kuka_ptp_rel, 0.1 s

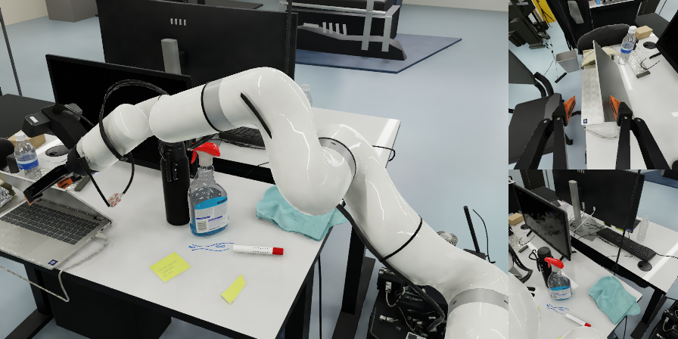R joints 6 -52 -118 -180 16 188, 999 99 177, 77 8 -64, 2 -99 -11, 91. Camera 62 712 803, 43 -76 -49, -87 -49 0

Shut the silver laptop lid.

PTP_REL {A1 0.69, A2 -1.00, A3 -0.15, A4 0.00, A5 0.08, A6 0.49}
GRIP(90.8)
